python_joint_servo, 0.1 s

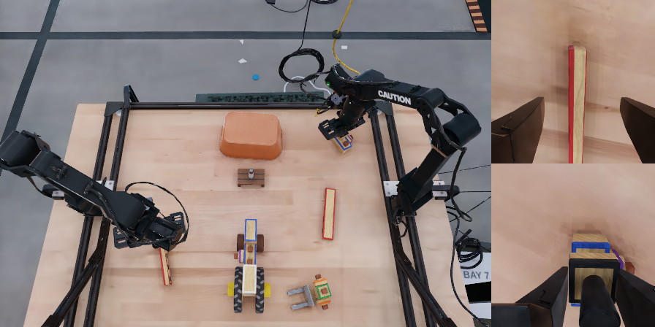R joints -56 98 62 -54 0 5, 236 -297 66, 0 0 -100, 50 -87 0, 31. L joints -26 84 49 -55 0 -129, -100 253 76, 0 -1 -100, 24 -97 1, 53. Camera -298 -4 1021, 41 1 -91, 0 -100 -1
right.servo_j([-0.974, 1.712, 1.078, -0.945, -0.004, 0.081])
right.gripper.move(0.031)
left.servo_j([-0.446, 1.462, 0.863, -0.967, -0.007, -2.259])
left.gripper.move(0.053)

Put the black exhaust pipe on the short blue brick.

right.servo_j([-0.970, 1.724, 1.067, -0.927, -0.001, 0.092])
right.gripper.move(0.000)
left.gripper.move(0.054)
